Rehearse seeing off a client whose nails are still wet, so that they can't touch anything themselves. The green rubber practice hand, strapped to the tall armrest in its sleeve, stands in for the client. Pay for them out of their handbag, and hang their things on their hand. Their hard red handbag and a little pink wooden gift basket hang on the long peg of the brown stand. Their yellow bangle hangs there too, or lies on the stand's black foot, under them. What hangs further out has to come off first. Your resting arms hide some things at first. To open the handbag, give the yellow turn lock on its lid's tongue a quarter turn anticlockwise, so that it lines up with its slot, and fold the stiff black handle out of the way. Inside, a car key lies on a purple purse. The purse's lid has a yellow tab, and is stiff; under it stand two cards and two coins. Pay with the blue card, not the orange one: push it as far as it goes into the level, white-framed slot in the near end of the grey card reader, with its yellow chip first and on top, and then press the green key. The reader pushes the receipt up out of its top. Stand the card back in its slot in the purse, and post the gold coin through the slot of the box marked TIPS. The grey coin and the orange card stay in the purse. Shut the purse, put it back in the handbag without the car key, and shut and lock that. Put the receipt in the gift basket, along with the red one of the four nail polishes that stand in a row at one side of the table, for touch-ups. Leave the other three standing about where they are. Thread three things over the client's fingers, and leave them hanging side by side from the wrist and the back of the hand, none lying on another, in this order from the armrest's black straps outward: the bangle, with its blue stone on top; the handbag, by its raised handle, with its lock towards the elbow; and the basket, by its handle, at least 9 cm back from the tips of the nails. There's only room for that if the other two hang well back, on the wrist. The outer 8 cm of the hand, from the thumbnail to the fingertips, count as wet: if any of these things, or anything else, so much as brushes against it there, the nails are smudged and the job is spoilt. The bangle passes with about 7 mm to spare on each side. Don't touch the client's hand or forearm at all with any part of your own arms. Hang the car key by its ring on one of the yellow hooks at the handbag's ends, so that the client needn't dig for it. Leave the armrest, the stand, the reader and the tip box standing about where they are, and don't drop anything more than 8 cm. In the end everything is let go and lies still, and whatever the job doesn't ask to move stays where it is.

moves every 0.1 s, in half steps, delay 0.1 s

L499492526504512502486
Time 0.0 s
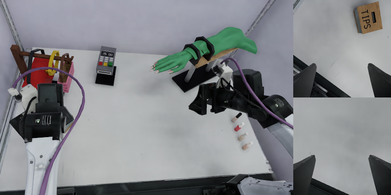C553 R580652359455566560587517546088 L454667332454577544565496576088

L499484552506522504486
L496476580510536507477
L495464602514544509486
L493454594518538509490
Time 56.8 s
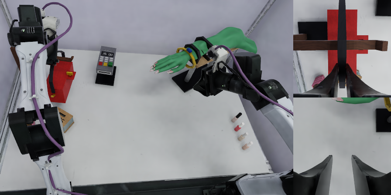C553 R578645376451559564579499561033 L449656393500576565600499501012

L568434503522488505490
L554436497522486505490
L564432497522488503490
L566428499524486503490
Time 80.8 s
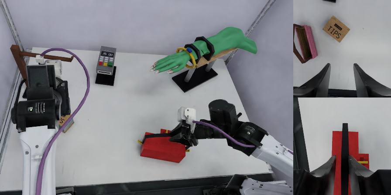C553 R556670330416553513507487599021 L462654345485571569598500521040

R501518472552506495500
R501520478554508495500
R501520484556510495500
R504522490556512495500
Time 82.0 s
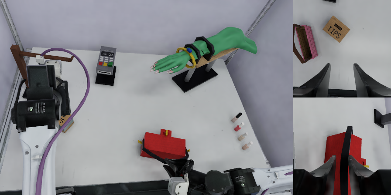C553 R553683312417539541498425566021 L462654345485571569598500521040

R507506514532514504500
R507500512520514509500
R506502506514510507500
R508514504512508503500
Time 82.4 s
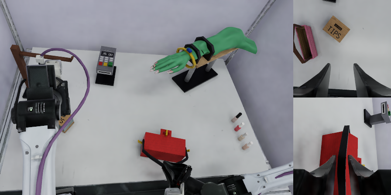C553 R552686311418532549500416555021 L462654345485571569598500521040

R510518504512508501500
R510518504512508499500
R510520502510506500500
R510516504508506500500
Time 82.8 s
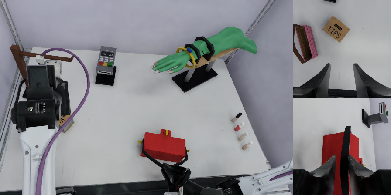C553 R552688310419530550501415552021 L462654345485571569598500521040

R510510507508506500500
R510508507506504500500
R512506509506504498500
R512508509506504496500
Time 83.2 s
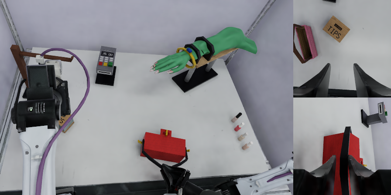C553 R552688310419528551503414551021 L462654345485571569598500521040

R512510509506504496500
R512508507506504496500
R508506506
R504500502
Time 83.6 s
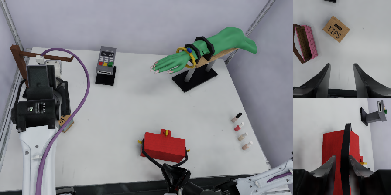C553 R553689311420528553502413549021 L462654345485571569598500521040

hold
hold
hold
R521488485498500500504
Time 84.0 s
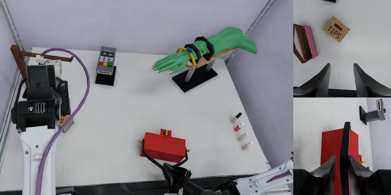C553 R554689311420528554502413549021 L462654345485571569598500521040

R543476472
R530456464486506507500
R509446472475516511500
R485442485465528512500
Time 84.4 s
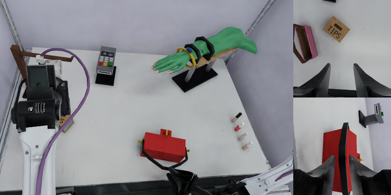C553 R557684305417526550505414551025 L462654345485571569598500521040

R473444489459532514500
R480458503457536514500
R487466515457538514500
R494480536459544514500
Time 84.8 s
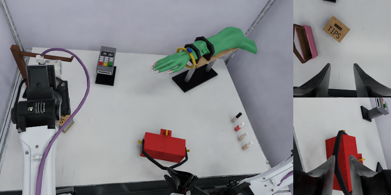C553 R552675302422529555518426565025 L462654345485571569598500521040

R498490550461548512500
R503500558462548510500
R505506560464548510500
R507510558462548510500
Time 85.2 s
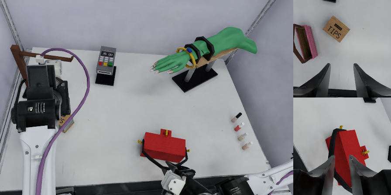C553 R550673310435536567540441570025 L462654345485571569598500521040

R507514556462546510500
R509518552460544510500
R508522548460542510500
R508522540458542510500
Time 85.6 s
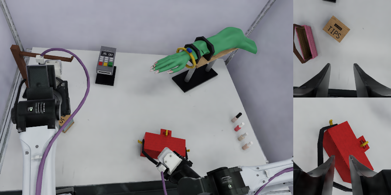C553 R551675319450544575559454566025 L462654345485571569598500521040

R508522536458542510500
R508520532456542510500
R511518529456544510500
R515516527456544510500
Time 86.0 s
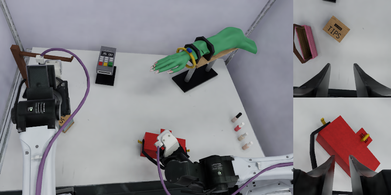C553 R551678326464554576575468558025 L462654345485571569598500521040

R519516525456544510500
R525514525456544508500
R527514527456544508500
R529512527456546506500
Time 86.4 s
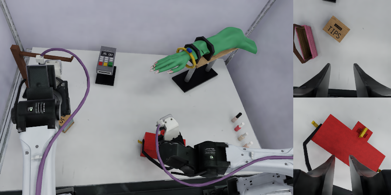C553 R553679330475564573586481547025 L462654345485571569598500521040

R531514526456546506500
R531516526456546506500
R531516524456546506500
R529518525456546504500
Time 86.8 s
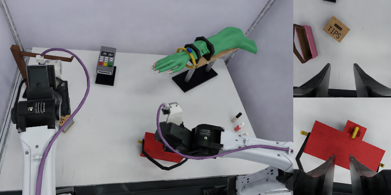C553 R556681337487575565596492528025 L462654345485571569598500521040

R525518523456546506500
R523520521458544506500
R521518515460540506500
R518514509466532504500
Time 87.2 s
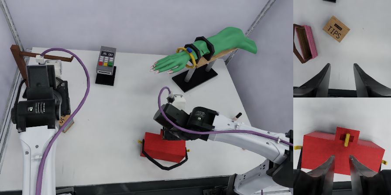C553 R558683343497584554600498507025 L462654345485571569598500521040

R512512501474524503500
R512512497480518501500
R510510498482514501500
R510510502484512501500
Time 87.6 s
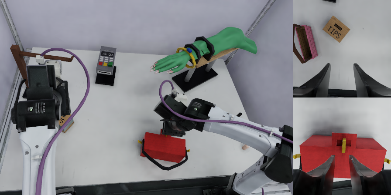C553 R559686345501589546600501496025 L462654345485571569598500521040

R510510504486512501500
R510508504488512501500
R506504502488510501500
R506502498490508500500
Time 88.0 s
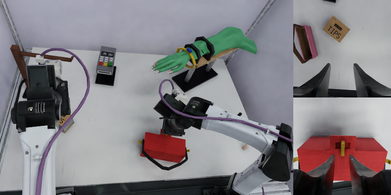C553 R559688346502590543600501493025 L462654345485571569598500521040

R506500498492506500500
R504496498492506500500
R504494498492506500500
R504494498492506500500
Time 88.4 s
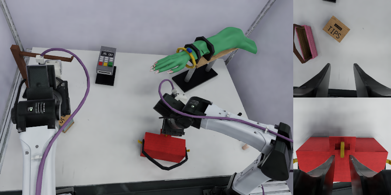C553 R559689347503591542600501492025 L462654345485571569598500521040

R506496496494504500500
R508498494
R508500494
R506500496
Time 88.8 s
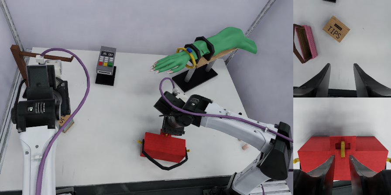C553 R560688346503592540600501490025 L462654345485571569598500521040

hold
hold
hold
hold
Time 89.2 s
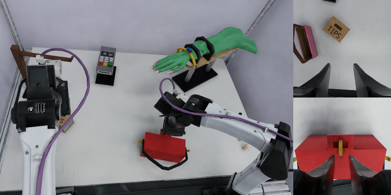C553 R560688346504592539600500490025 L462654345485571569598500521040

R498504506
R498510508502496500500
R497514512
R497520512502494500500
R495524512500492500500
R497530512500490498500
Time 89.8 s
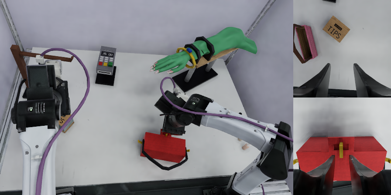C553 R560688347503592540599501490025 L462654345485571569598500521040

R498530506500490498500
R500528502498492496500
R500522500498494496500
R500518500500494498500
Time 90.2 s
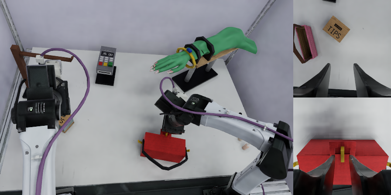C553 R560690348502592540600502492025 L462654345485571569598500521040

R500518500
R500518500
R502514500
R500508500
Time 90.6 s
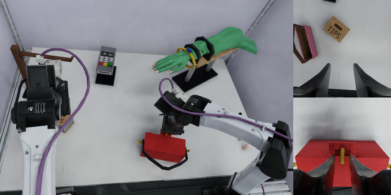C553 R560691348502592540600501493025 L462654345485571569598500521040

R500504500
hold
hold
hold
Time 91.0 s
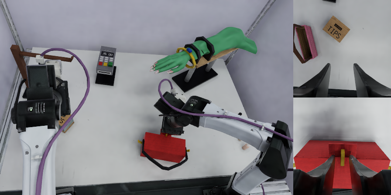C553 R560692349501592540600501494025 L462654345485571569598500521040

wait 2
R500500500498500500494
R500500500498500500494
R500500500500500500487
R500498500500500498489
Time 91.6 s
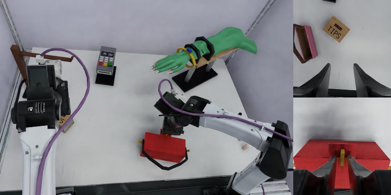C553 R560692348501592540600501494018 L462654345485571569598500521040

R500500500500500498490
R500498500500500498494
R500498500500500498495
R500498500500500500495
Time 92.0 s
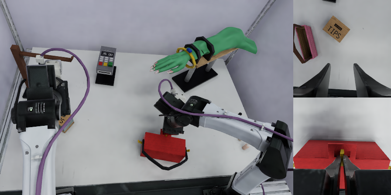C553 R560692348501592540600501494006 L462654345485571569598500521040

R500498500500500500495
R500498500500502500495
R500502500500490500504
R498506500500480500500
R498506500500466498500
R496506498500454500500
R498506496500446500500
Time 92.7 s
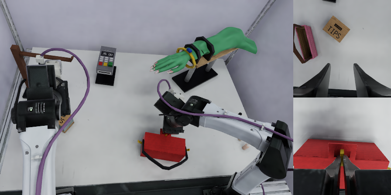C553 R559692349498592540600500505006 L462654345485571569598500521040

R498506494500442502500
R496506494500440502500
R496506494500440502500
R496506494500440502500
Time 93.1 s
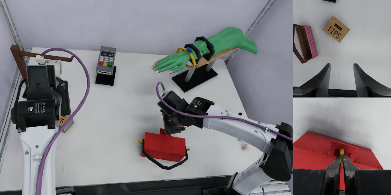C553 R559692349488592538595500530006 L462654345485571569598500521040

R498506494500440502500
R496506492500438502500
R496506492500438502500
R498506492500438502500
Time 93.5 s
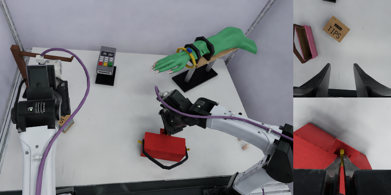C553 R559692349479592533584500554006 L462654345485571569598500521040

R498506490500438502500
R498506490502436502500
R497506488502436502500
R497506488502436502500
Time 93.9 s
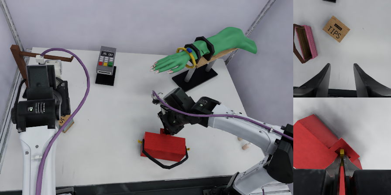C553 R559692349471592525567501575006 L462654345485571569598500521040

R497506488500436502500
R497506488500438502500
R499506488500438502500
R499506488500438502500
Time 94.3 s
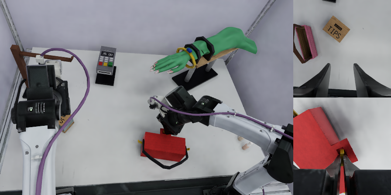C553 R559692348464592517544500590006 L462654345485571569598500521040

R499506488500438502500
R500504490500442500500
R500500490498444500500
R502500492498460500500
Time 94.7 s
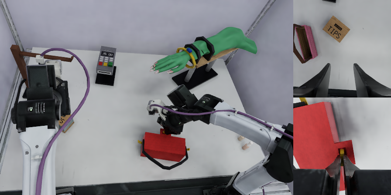C553 R559692348461592509522500598006 L462654345485571569598500521040

R502500492498474500500
R502500494498486500500
R502500494498492500500
R502500494498494500500
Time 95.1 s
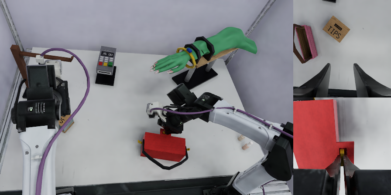C553 R559692348460592504510500599006 L462654345485571569598500521040

R502500494
R502500496
R502500496
R502500496
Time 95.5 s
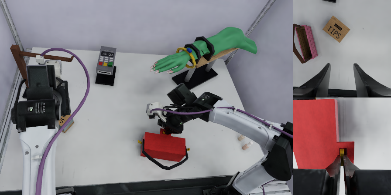C553 R559692347460592503508500600006 L462654345485571569598500521040

R502502496
R500500496
hold
hold
